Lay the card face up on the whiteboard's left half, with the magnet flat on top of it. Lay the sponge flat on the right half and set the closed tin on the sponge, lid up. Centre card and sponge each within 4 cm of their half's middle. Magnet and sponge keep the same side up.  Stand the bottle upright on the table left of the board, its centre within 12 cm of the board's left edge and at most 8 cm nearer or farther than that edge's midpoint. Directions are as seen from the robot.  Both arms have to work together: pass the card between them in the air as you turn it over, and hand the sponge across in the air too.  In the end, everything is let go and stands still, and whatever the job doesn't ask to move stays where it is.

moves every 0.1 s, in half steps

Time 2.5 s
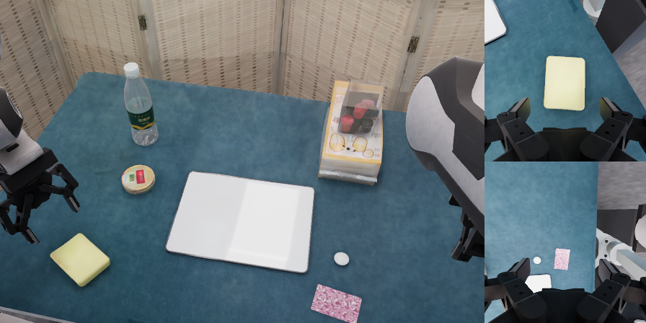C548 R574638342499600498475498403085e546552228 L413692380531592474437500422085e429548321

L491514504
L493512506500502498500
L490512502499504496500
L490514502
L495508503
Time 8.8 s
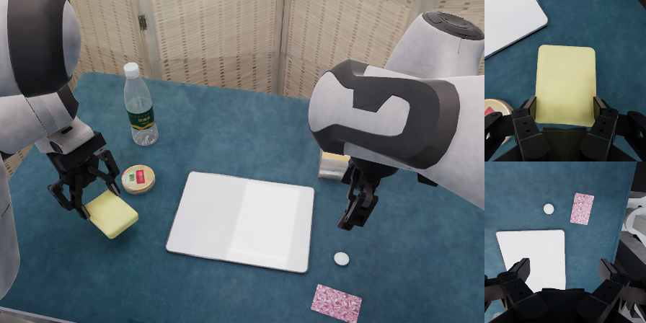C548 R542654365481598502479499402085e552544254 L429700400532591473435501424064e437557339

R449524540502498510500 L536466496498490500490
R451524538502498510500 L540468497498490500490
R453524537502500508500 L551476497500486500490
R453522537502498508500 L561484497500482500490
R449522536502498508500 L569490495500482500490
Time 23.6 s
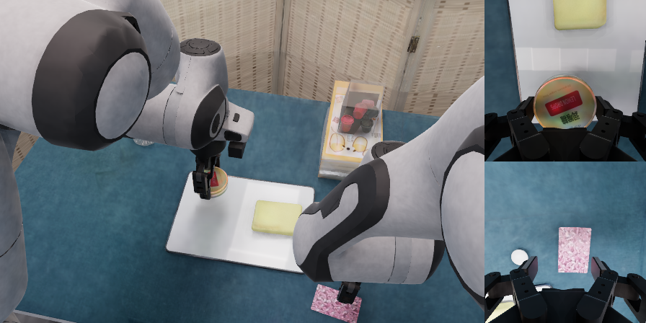C548 R548697354497600501467499406067e553546283 L486695410500600500479500402071e456555328

R507500486499502496500 L542494485
R509500486 L546492484
R508500482499502494500 L572492474
R507498484 L553492482
R503498493 L542494487
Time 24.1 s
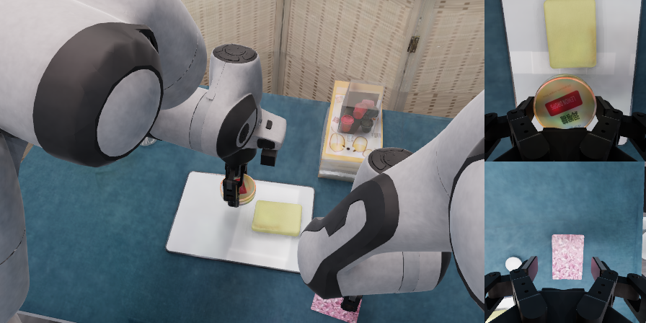C548 R550697351500600500465500406067e553545282 L499694405501600500479500402071e459555326

L546496486
L572496476
L555498482
L543504489
L539508489
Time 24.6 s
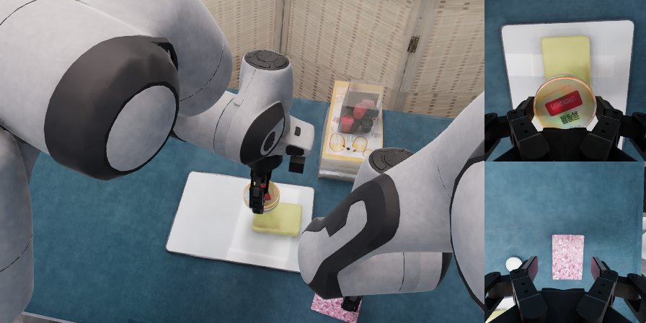C548 R550697351500600500465500406067e553545281 L512694400500600500479500402071e463556325

L552512484
L531506491
L511512502
L503518503
L512526497
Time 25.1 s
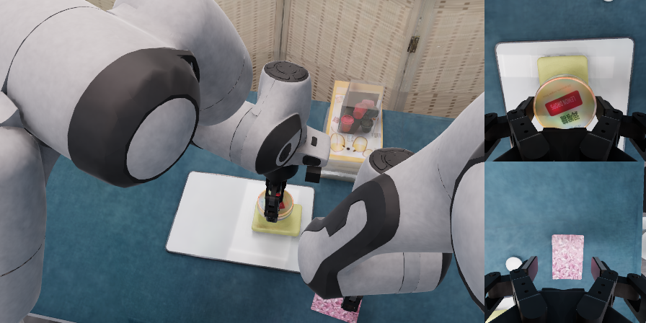C548 R550697351500600500465500406067e553545281 L518698398500600500479500402071e467559326

L516522497
L509508502
L503506503
L501510504
L501514504
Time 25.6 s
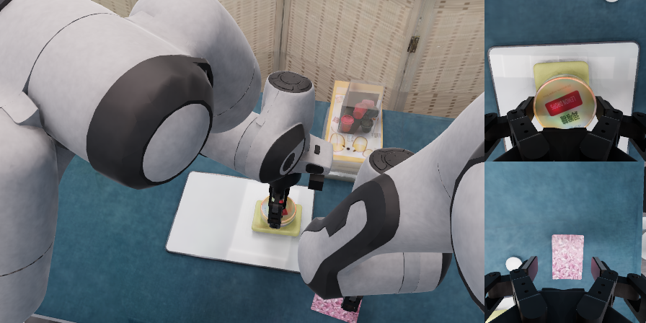C548 R550697351500600500465500406067e553545281 L519702398500600500479500402071e470561328

L503514503
L502510502
L502504502
L501500504
L501498504
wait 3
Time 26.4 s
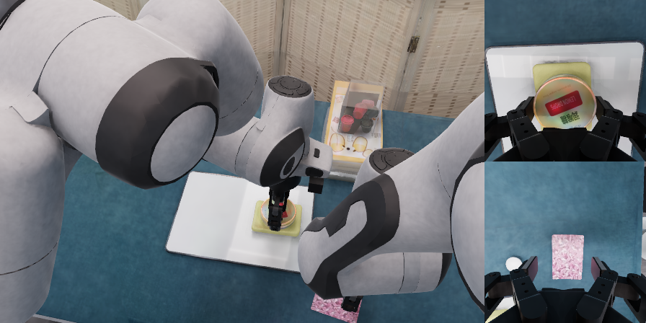C548 R550697351500600500465500406067e553545282 L519704398500600500479500402071e471562329

R501510496 L500498502500500500514
R502520491 L500498500500500500514
R502536491 L500498500500500500514
R501542494 L500498500500500500508
R500544498 L500474500
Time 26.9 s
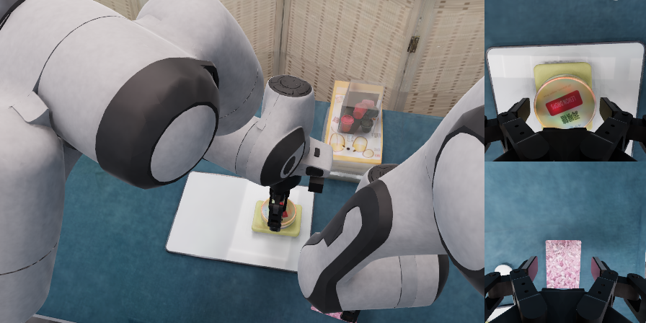C548 R550703349500600500465500406067e553547287 L520704398500600500479500402085e471562329

R500538502 L500456500
R501526504 L498456498
R501516504 L495470497
R500508502 L497480497
R500508502 L500474498
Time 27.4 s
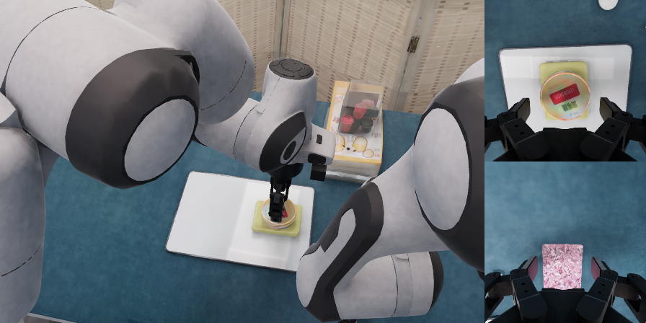C548 R550709349500600500465500406067e553550295 L520695398500600500479500402085e467558325

R500508502 L498472498
R500508502 L496482499
R500508502 L498488498
R500508502 L498486498
R500506502 L498482498
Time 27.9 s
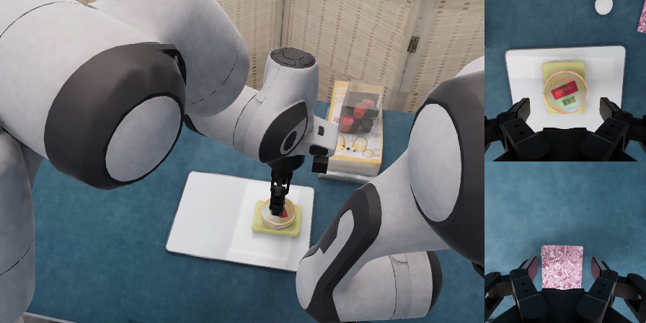C548 R550710349500600500465500406067e553550297 L520690398500600500479500402085e465556324

R501506504 L496484499
R501504504 L498492498
R500504502
hold
hold
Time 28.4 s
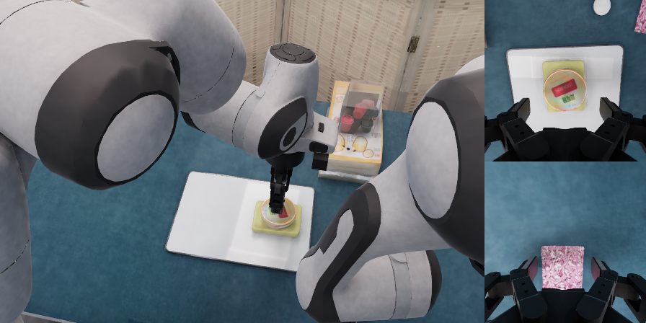C548 R550711349500600500465500406067e553551297 L520689398500600500479500402085e464555323

hold
hold
hold
hold
hold
R500500500500500500473
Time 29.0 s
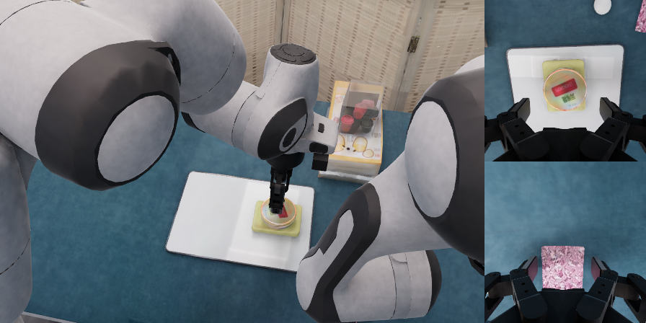C548 R550711349500600500465500406065e553551298 L520689398500600500479500402085e464555323

R500500500500500500473
R502500500500500500478
R502500500500500500487
R500500500500500500490
R500500500500500500490
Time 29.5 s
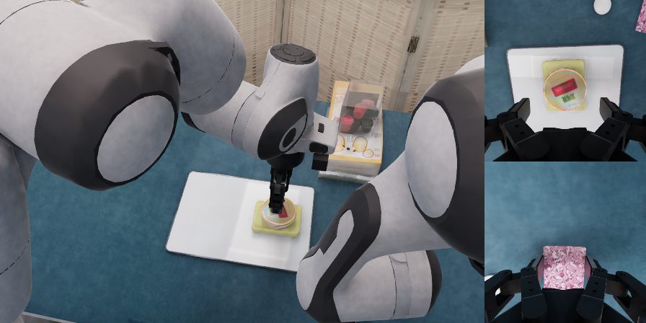C548 R550711349500600500465500406050e553550296 L520689398500600500479500402085e463555323

R500484500500500500460 L497494497498500492490
R500468500500500500460 L495490495497500486490
R498442500500500502460 L490484492495500477494
R496430499501500506490 L490482490493500471500
R489434507503500514490 L491480488493502467500
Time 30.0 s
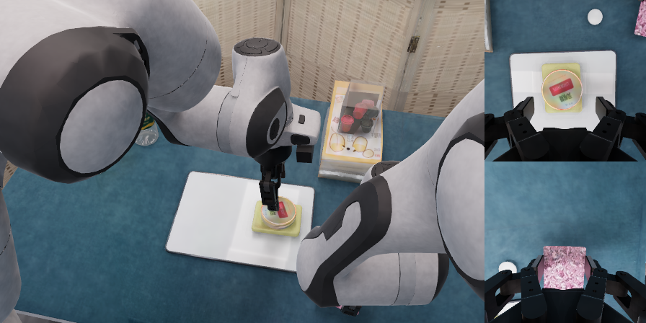C548 R550700350497600501465500406050e553546285 L518685397517599497480500402075e458552321

R484442512505498521490 L491480488492502465500
R476460520507496531490 L492478490492500465500
R468468523510498537490 L491478488492500465500
R467474528511498539490 L491476486492502465500
R467474528513496538490 L493476489492502465500
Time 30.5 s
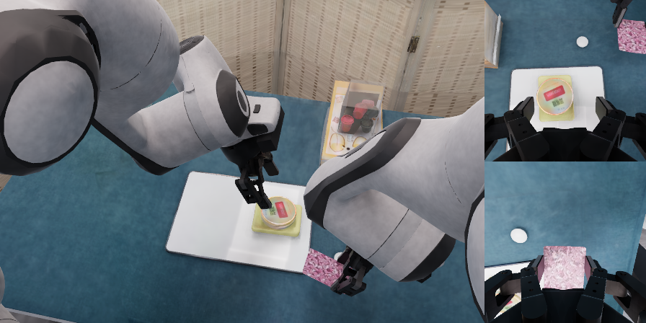C548 R543691356470595508467498406050e554544277 L515680394545589490479500402075e450549319

R468472530513496538490 L492476490492500465500
R468474530513498538490 L492476490492500465500
R467476528511498539490 L492474490494500464500
R470476529511496539490 L492474490495500466500
R472474531513496538490 L492476492495500466500
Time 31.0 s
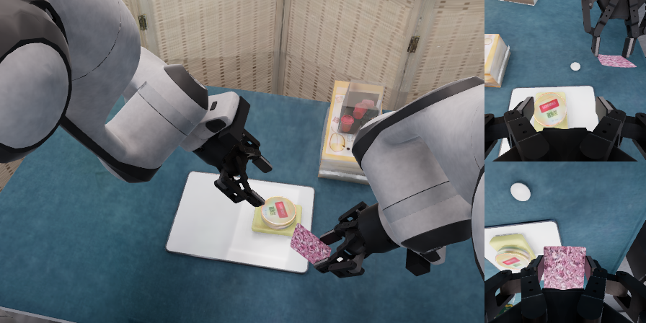C548 R536684363440579515471496404050e556545281 L512674391569571485479500402075e445548318

R472472531513498538490 L490474490494500464500
R470474531513498538490 L488474492494500464500
R470474529513496538490 L488476492494500464500
R470472531513498538490 L492476493493500467500
R472472531512498536490 L490476494493500467500
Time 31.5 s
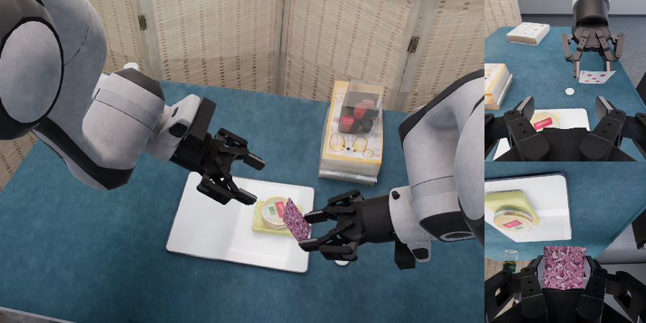C548 R528677370417553520474497403050e558548291 L509667388587546481479499402075e441549321

R472472531512498536490 L489474494494500464500
R472472531513498538490 L489476494494500464500
R472472531513498538490 L489478494495500466500
R475474528512498534490 L491478496495500468500
R482480522507498523490 L494482501497500478500
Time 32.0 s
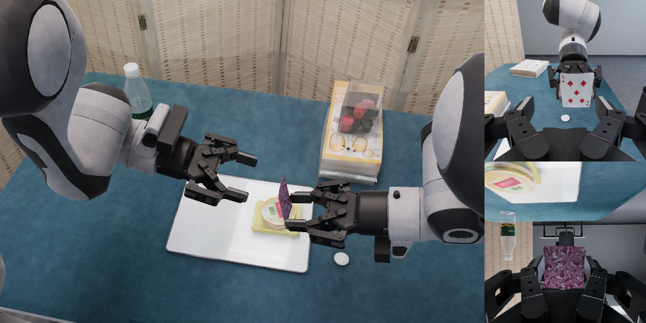C548 R522672377405523522477498403050e560554304 L505661385596519479479499402075e440551328

R485484518506498519490 L495488503498500484500
R485482516508500517490 L498486502498500484500
R487484515506500519490 L496486501498498484500
R489488513505500515490 L492494502499498486500
R492488512504500509490 L498494502500498492500
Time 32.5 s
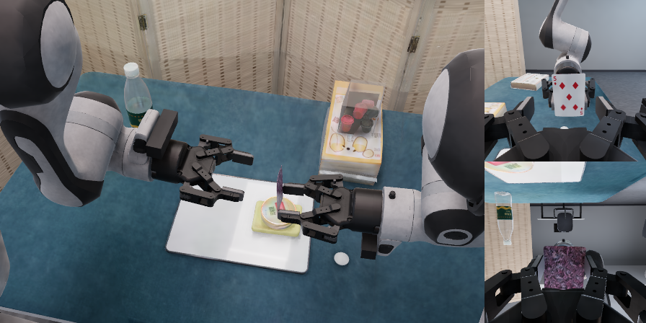C548 R519669379403509521478499402050e562559311 L504659384597508479479499402075e439554333

R492488512504500507490 L499492504500500490500
R490486510505500511490 L499492504500500490500
R490486512505500515490 L497490503499500488500
R494492510505500511490 L497494503500498490500
R495492507503500505490 L499494504499498494500
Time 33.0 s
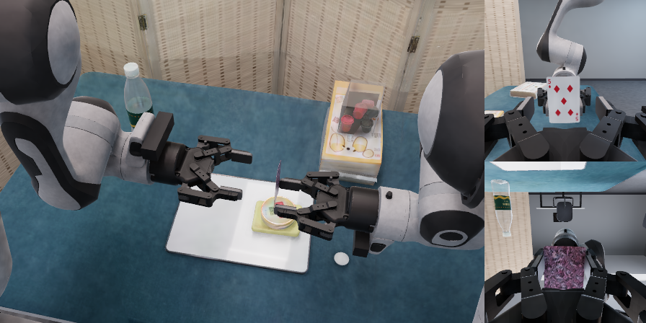C548 R517668381402501521479499402050e563562314 L503657384598501479479500402075e439555335

R497492505 L499500506
R498492502 L501500506
R498494502 L501498506
R498494502 L501498506
R498494500
hold
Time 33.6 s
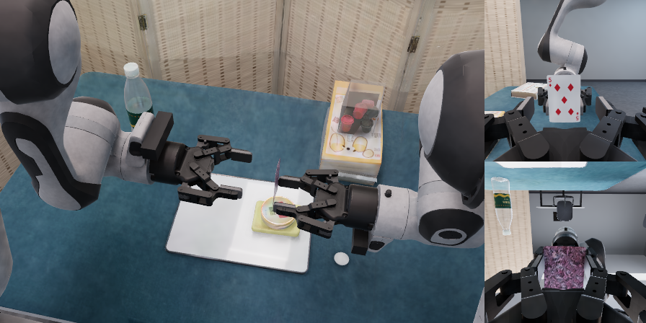C548 R517667382402500521479500402050e563561314 L503657384598500479479499402075e439555335

hold
hold
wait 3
L514498497498500500500
L530496495494500501500
L539496491492500502500
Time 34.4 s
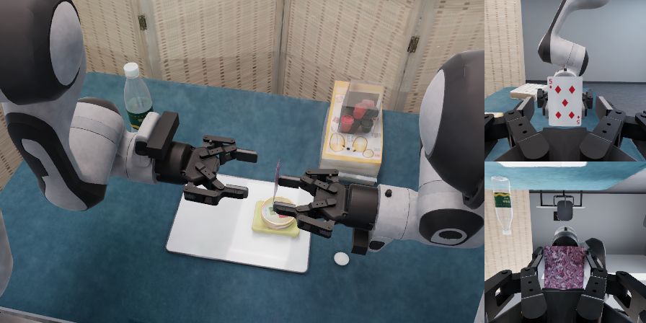C548 R517666382402500521479500402050e563561314 L506657384598499479479498402075e439555335

L537498492
L527498494
L520498496
L512498497
L509498496
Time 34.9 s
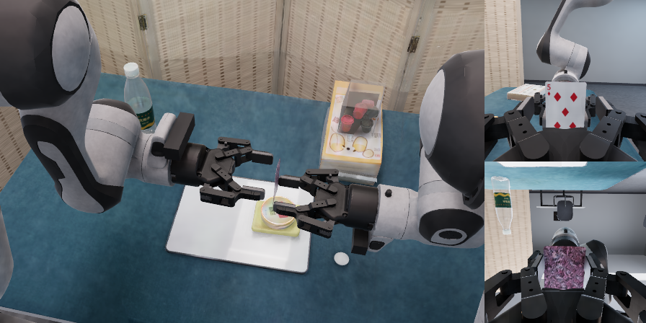C548 R517666382402500521479500402050e563561314 L513656383598499479479496402075e442555334

L511500495
L517500494
L518500496
L516500497
L508500498
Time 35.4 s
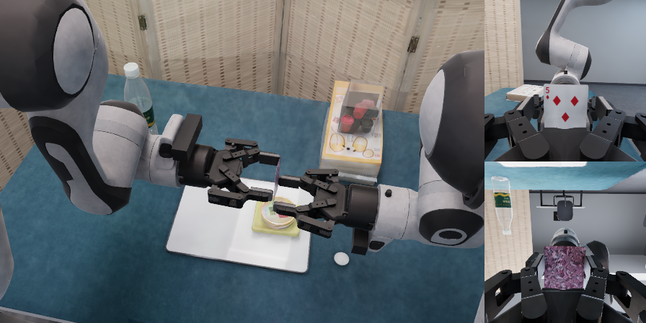C548 R517666382402500521479500402050e563561314 L516656382598499479479496402075e442555334

hold
hold
hold
L500498498498500502460
L500500498498500500460
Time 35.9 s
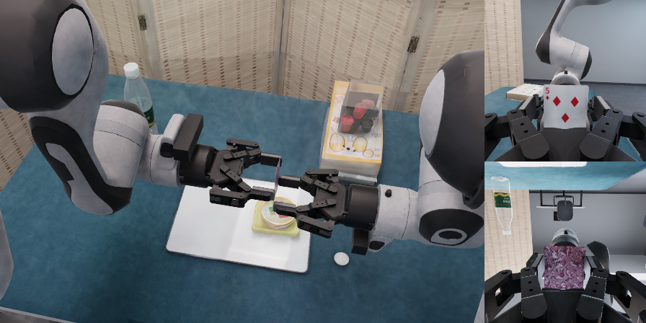C548 R517666382402500521479500402050e563561314 L516656382598500479479495402066e443554334

L500500498500500500460
L500500500500500500460
L500500500500500500460
L502500500500500500460
L502500500500500500460
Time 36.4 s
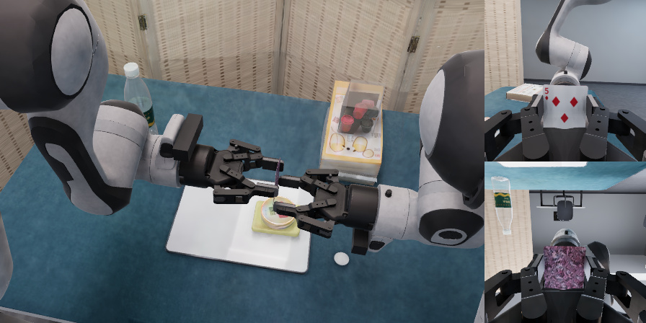C548 R517666382402500521479500402050e563561314 L516656382598500479479495402050e443554333

R500500500500500500523 L500500500500500500460
R500500500500500500523
R502500500500500500523
R502500500500500500515
R516500497500500500506
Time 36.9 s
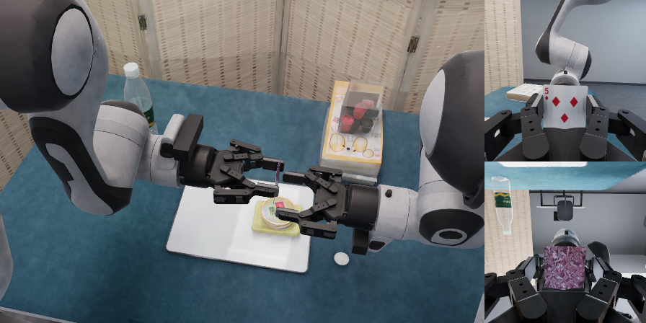C548 R517666382402500521479500402073e563561314 L516656382598500479479495402050e442554333

R527502494
R541504491499500496500 L486500503
R543506490498498492500 L473500506
R539508491497498484500 L461506509501500506490
R535510492495498479500 L459512511503502512490
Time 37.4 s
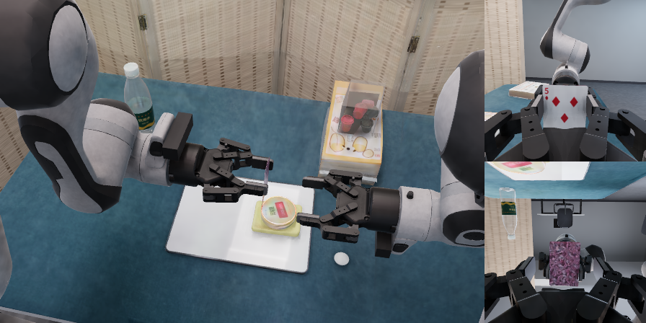C548 R526668380402506521479500402073e565561312 L512657383598501480480495402050e441554334

R525514494494500473500 L470520513505502523490
R517518494493500471500 L476524513507502531490
R511520495493500467500 L483532514506500538490
R513520495493500469500 L484534512506500538490
R516518497493500469500 L482538512508500537490
